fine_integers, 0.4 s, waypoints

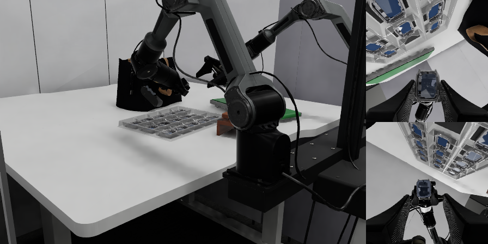R 443 -28 137, 16 91 -39, -87 -5 -49, 50. L 452 71 127, 26 -89 -38, 86 3 51, 37. Camera -343 810 302, 70 -66 -27, -68 -73 0
44296,-2826,13697,-16647,11322,5409,5010,45176,7140,12675,16025,11867,-4562,3675

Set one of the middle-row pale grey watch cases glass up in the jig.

44466,-2609,13998,-16491,11275,5448,4972,44880,6404,12828,15934,11883,-4838,3108
